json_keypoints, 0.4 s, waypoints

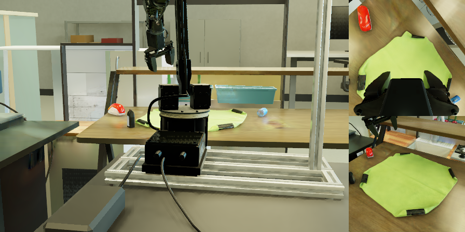R 394 119 156, 34 -3 -94, 70 -66 27, 51. Camera -822 -111 250, 97 15 -19, 16 -99 -1
{"arm": {"points": [352.7, 122.1, 268.3, 368.7, 142.3, 145.8, 418.6, 95.2, 165.3]}}

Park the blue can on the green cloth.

{"arm": {"points": [393.6, 3.2, 236.6, 411.6, 27.9, 115.2, 434.1, -39.0, 125.9]}}
